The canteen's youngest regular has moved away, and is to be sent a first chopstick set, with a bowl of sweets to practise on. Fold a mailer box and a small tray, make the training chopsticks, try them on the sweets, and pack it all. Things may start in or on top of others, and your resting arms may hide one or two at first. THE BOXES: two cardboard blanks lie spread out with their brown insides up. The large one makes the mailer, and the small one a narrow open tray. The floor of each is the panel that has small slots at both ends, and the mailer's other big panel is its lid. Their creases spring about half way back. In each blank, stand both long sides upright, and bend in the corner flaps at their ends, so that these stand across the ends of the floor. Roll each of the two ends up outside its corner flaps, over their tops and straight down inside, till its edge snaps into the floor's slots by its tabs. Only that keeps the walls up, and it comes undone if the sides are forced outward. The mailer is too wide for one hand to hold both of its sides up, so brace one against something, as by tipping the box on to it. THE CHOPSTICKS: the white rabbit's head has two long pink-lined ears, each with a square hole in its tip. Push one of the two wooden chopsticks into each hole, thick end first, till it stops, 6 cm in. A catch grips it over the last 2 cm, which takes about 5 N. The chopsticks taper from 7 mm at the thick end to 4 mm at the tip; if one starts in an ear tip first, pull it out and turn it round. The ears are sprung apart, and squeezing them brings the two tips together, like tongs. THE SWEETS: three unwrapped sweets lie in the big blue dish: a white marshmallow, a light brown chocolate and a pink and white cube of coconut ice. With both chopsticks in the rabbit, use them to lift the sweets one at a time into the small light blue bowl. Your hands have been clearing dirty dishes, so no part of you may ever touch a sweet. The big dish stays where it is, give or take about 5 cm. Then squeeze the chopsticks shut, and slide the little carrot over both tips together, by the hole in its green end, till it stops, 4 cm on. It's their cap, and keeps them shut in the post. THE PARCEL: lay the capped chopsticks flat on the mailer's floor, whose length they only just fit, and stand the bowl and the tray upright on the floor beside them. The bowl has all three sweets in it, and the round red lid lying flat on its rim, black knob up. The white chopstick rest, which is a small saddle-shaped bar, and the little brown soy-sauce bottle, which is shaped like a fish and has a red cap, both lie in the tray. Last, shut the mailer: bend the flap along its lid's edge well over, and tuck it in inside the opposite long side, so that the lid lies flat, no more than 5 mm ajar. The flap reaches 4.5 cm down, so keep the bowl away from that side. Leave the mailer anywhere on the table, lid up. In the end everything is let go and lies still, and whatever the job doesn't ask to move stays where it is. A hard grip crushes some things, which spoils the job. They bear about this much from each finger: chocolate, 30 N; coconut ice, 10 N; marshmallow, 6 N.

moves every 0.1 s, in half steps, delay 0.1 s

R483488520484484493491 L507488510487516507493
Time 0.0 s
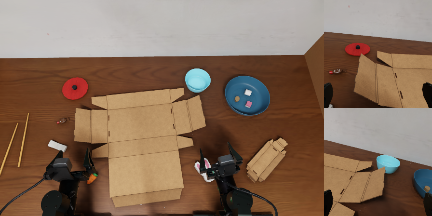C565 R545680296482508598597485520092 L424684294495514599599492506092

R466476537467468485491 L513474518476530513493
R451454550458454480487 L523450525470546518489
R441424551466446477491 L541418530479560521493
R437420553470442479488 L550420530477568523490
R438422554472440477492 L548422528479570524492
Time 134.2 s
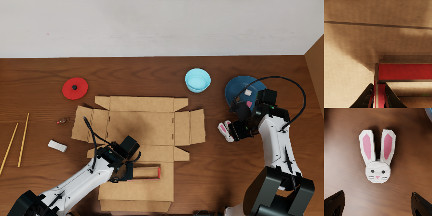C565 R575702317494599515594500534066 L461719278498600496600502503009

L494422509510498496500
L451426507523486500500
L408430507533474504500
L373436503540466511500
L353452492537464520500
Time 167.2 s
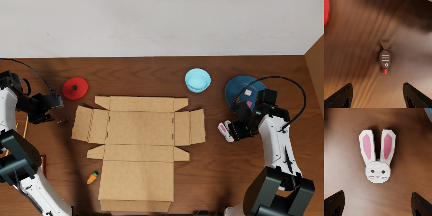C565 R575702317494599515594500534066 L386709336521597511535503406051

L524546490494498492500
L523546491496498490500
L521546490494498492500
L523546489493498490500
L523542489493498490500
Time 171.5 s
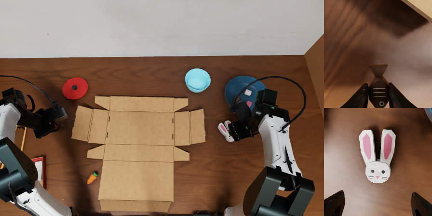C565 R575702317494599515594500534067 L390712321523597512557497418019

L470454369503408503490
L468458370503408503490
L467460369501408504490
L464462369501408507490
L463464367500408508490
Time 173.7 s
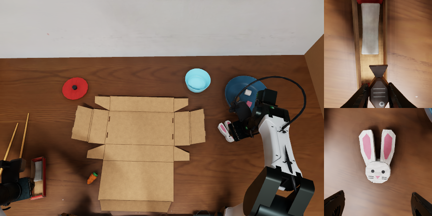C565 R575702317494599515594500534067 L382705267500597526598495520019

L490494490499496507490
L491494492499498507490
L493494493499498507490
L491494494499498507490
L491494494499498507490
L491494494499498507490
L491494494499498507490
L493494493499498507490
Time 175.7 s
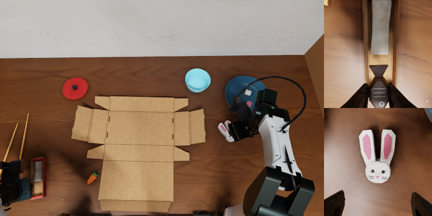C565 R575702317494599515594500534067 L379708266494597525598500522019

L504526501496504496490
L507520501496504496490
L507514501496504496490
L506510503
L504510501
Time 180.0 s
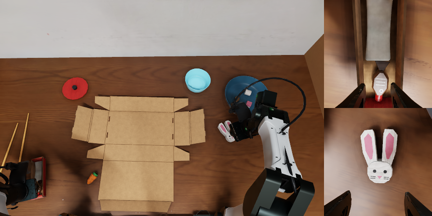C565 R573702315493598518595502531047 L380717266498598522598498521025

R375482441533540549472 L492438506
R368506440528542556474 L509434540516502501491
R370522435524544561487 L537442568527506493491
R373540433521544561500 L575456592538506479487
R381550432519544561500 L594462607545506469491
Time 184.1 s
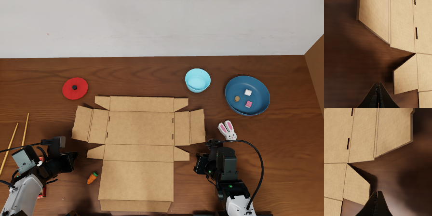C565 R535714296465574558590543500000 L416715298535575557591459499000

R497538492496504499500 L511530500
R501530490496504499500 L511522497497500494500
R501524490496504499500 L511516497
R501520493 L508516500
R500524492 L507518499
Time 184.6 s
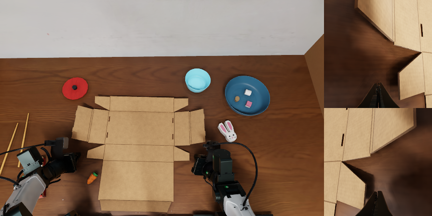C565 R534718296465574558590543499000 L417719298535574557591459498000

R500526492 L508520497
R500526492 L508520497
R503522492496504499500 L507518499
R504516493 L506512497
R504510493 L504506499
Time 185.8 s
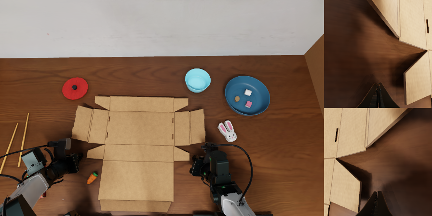C565 R533722295466574558590543498000 L418723298536574556591458498000

R504506496
R503504497
hold
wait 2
R489490500 L513490501
R476482501 L525480500
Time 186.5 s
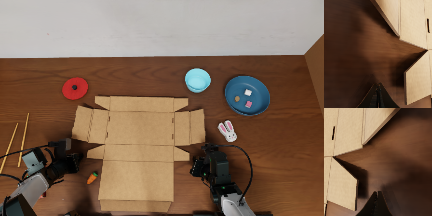C565 R533723294466575557590543497000 L418723298536575556590457498000

R469470506 L531470500
R468456516506504500500 L531468497
R468446524507506501500 L528472494
R466440528510506504500 L531474491
R460438528510504504500 L532476490
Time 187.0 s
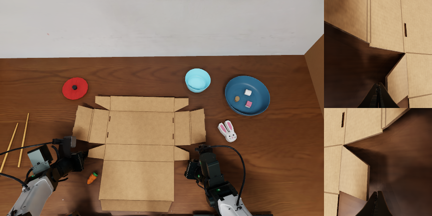C565 R527721292468578554592540497000 L425717299538574556590457495000

R459440527509504506500 L531478491
R460446526510506504500 L528482494
R465452524510506504500 L524488493499494501500
R470460521507506504500 L518494493496494501500
R476464521506506503500 L513498493496494501500
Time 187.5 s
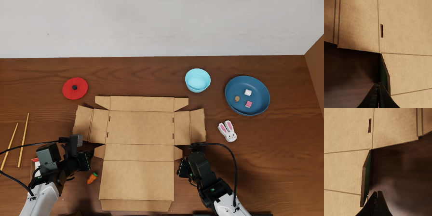C565 R520716293467577555591541498000 L433712299539573556590456495000

R477468520506504503500 L510498493497494503500
R477470520506504503500 L508496494500494503500
R477470520506504503500 L508496494500494503500
R476470518506504503500 L508498494499494504500
R480470520506502503500 L504500496499494504500
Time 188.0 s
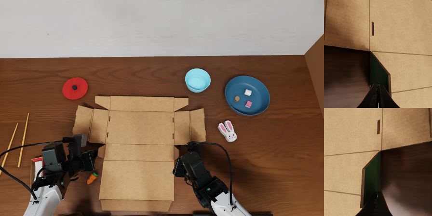C565 R516715293468577555591541497000 L437711298539574555590456496000

R486472520506502503500 L499500496500494503500
R489472517504502504500 L496502496
R489474517504502504500 L496502496
R489474517507500504500 L494502497
R489474517506500503500 L494500497
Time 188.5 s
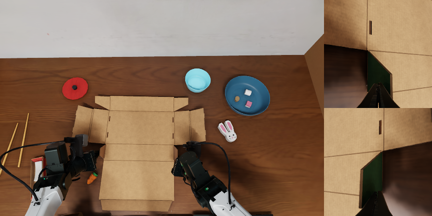C565 R516714293468577555591540496000 L438711298538574555590455497000

R489474517506500503500 L494500497
R489474517506500503500 L494500497
R489474517506500503500 L494500497
R489474517507500504500 L494500497
R487474516507500504500 L494502497
R487474516506500503500 L496502499
R489474517506500503500
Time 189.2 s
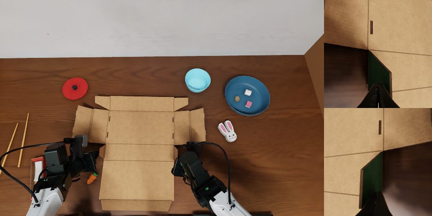C565 R516714293469577555591540496000 L437711298537574556590456498000

R489474517507500504500
R489474517506500506500
R489474517504500504500
R489474517506500503500
R489474517507500504500
R489474517507500504500
R487474516504500504500
R490474516504500504500
R489474517507500504500
R487474516507500504500
R487474516506500503500
R490474516506500503500
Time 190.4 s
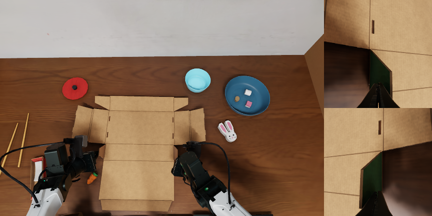C565 R516714293469577556591540496000 L437711298537575556590457498000

R489474517506500506500
R489474517506500506500
R518446521504498504500 L470472507
R547420527504498504500 L442444513
R544416558513496507500 L442438553507504501500
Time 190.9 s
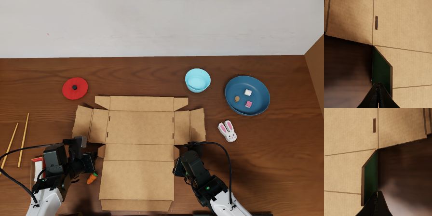C565 R519714293471580553592539492000 L435711296536577553590456502000

R521428583517490508500 L461444591516510504500
R512458582510486504500 L478470588508512500500
R510472583507484501500 L479480589506508500500
R510470589508486503500 L479478595507506499500
R513470595510488501500 L479480598507504499500
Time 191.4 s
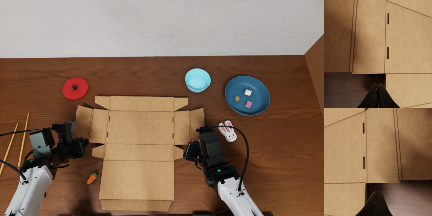C565 R527707307471578556591541491000 L427706310535576554590457501000

R506470568510488501500 L487482569507504499500
R507472569510488501500 L487484569504504499500
R512470579508490503500 L485486581
R520472596508492503500 L481486596
R512472571510492501500 L489490568
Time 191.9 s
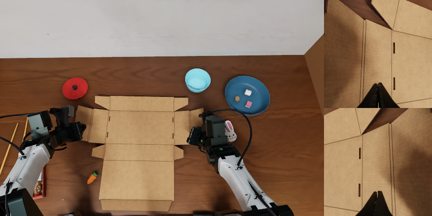C565 R531707321470578555591541492000 L422704325535575555591458499000

R512472571510492501500 L490490566
R514472579510492501500 L488490575
R523474596507494501500 L483492591
R516478569507494501500 L489496565
R514482568507492501500 L492500565
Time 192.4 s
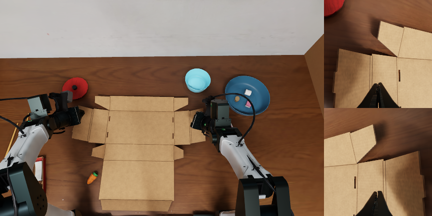C565 R535706335469577556591541493000 L419704339535575556591458498000

R516484575507492501500 L489502574
R520486588506494500500 L486506585
R514498573504494501500 L492518571
R507506561506494500500 L499526555
R502518547504494501500 L506536542
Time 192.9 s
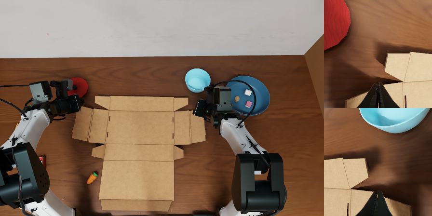C565 R538708348469577556591541494000 L417705352536575556591458498000

R497522542507496501500 L506540540
R494522540507496501500 L506542537
R493520533506496503500 L504540533
R493514530504496501500 L502534530
R494502525504496501500 L499522524
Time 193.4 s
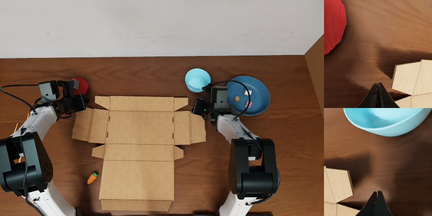C565 R538717353469577556591541494000 L419714357537575555590457498000

R493496527507496501500 L497518523
R492494528507496501500 L497516523
R492498525507496501500 L499518524
R490502524504496501500 L500520523
R490502524504496501500 L500520523
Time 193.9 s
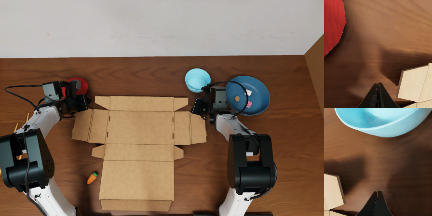C565 R538720354468576556591541495000 L420717358537575555590457498000

R490504524 L500520523
R492496523507496501500 L499516521
R493490521506498500500 L497512517
R493486518 L497506517
R494486517 L497504517
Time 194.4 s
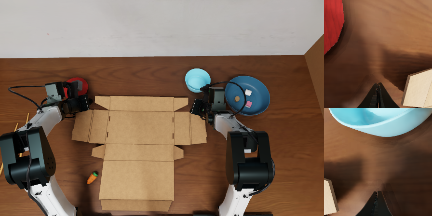C565 R537722355468576556591541495000 L420719359537575555590457498000

R496486518 L497504517
R496486518 L496504516
R496486518 L496504516
R496486518 L496504516
R496486518 L496504516
R496490513 L496506516
R499498504 L496506513
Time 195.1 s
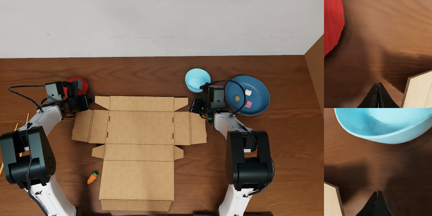C565 R536720357468575558591542496000 L420719360537575555590457498000

L499504507
L499502507
L499500507
L499500507
L499502507
L499502504
L499502504
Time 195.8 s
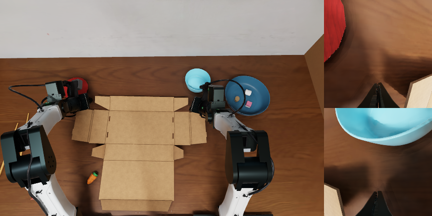C565 R536720358468575558591542496000 L420720361537575555590457498000

L499502504
L499502504
L499502504
L499502504
L500504503
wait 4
R492488497 L510490496
R482478493 L517478491
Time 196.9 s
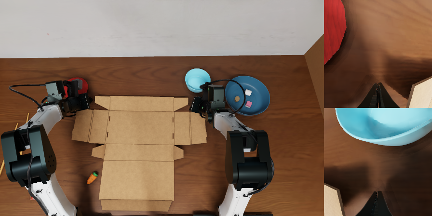C565 R536720357468575557591542496000 L420720361537575555590457498000

R473466490 L524468487
R470454493 L527458482
R472440494507502501500 L527448479
R475428497510504501500 L527442476
R473426496510504501500 L530446473
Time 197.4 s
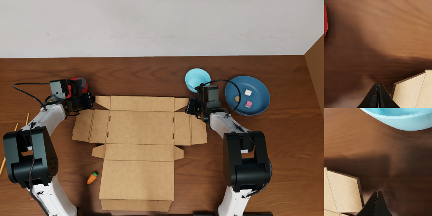C565 R531720354467578553591541497000 L425717361537575555590457498000

R469430494510504501500 L532450470
R463434494508502503500 L539456469
R460440494508502503500 L542460469
R473448499508502503500 L531472472
R475450503508504503500 L528476474
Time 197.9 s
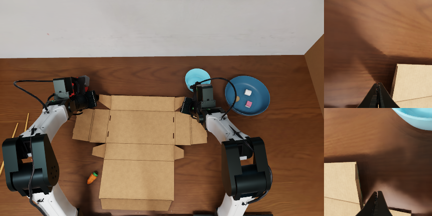C565 R525714353467578554591541497000 L431710359536575556591458497000

R476450504508504503500 L524480476
R475448506510504501500 L525480474
R482450507511504503500 L518480476
R484450507511504503500 L514478477
R486450506511504503500 L514478480
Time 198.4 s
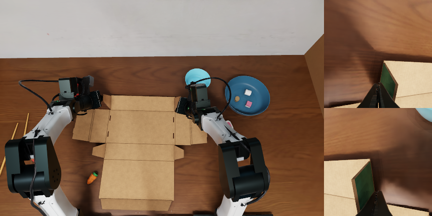C565 R521713352467578553591541496000 L435709358537575555591458498000

R480448506511502503500 L518478479
R479448507511502503500 L520476480
R479448507511502503500 L518476479
R487450507511504503500 L511478480
R490452507511504503500 L507480482
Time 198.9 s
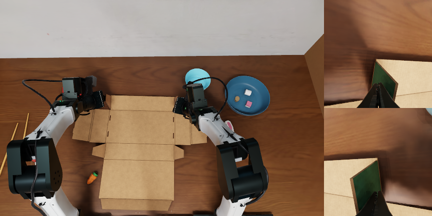C565 R518712352467578553591541497000 L438709357536575555591458498000

R493452507510502504500 L503480483
R494452506510502504500 L503482483
R493452507511502503500 L503482483
R496452507511502503500 L503482483
R494452506511502503500 L503482483
R493452507510502504500 L503482483
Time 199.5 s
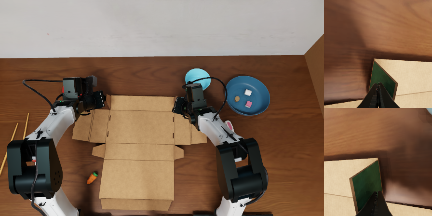C565 R517712352468578553591541496000 L439708357536576555591458499000

R494452506510502504500 L501482487
R493452507511502503500 L501488493
R494454506511502503500 L500498494
R494454506511502503500 L500502494
R494454506511502503500 L501502496
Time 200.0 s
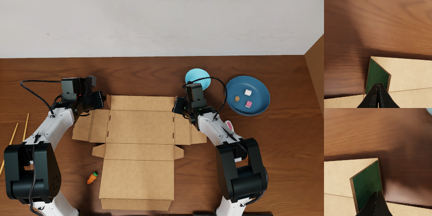C565 R517712352468578553591541496000 L439706356536575556591458498000

R494454506511500503500 L501502496
R494454506511500503500 L501502496
R494454506511500503500 L500502494
R494454506511502503500 L500502494
R494454506511502503500 L501502496
R494460506508500503500 L501502496
R496472504506502503500 L501502496
R497474503506502503500 L501502496
R497476503506502503500 L501502496
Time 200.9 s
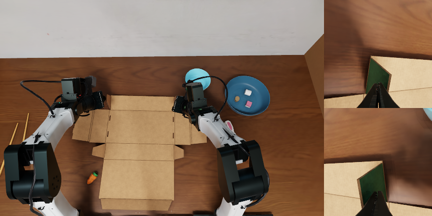C565 R517709352467577555591541497000 L439706356536575556591458498000

R497476503506502503500 L501502496
R497476503506500503500
R497476503506500503500
R497476503506502503500
R499476504507502501500
R514454503507502501500 L484478499
R531432500 L467456499
R528426500500500492514 L472446506500502511514
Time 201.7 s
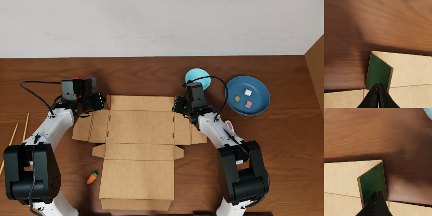C565 R517709351468578554591541496000 L439707353536577552590457500000

R523428508497498480513 L473438521503504523513
R510444510493494470525 L483444526500508534525
R509458508491494463516 L485454524496508544516
R503476506487492459523 L490464524493508547523
R503496503483494455516 L489478523490508550516
